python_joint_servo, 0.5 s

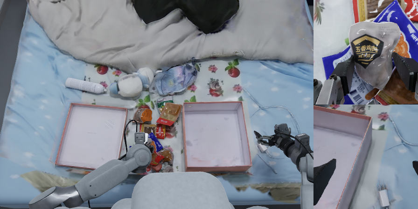R joints -96 50 62 107 26 -37 -36, 408 -432 212, 68 20 -70, 28 -96 -1, 100. L joints 46 -57 30 -103 -90 29 -67, 379 97 36, 34 -1 -94, -3 -100 0, 51. Camera 27 32 1365, 40 0 -92, -1 -100 -1
right.servo_j([-1.669, 0.875, 1.077, 1.874, 0.446, -0.653, -0.620])
right.gripper.move(0.100)
left.servo_j([0.796, -0.989, 0.528, -1.804, -1.562, 0.500, -1.166])
left.gripper.move(0.051)

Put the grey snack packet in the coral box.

left.servo_j([0.784, -0.974, 0.496, -1.892, -1.634, 0.531, -1.257])
left.gripper.move(0.045)
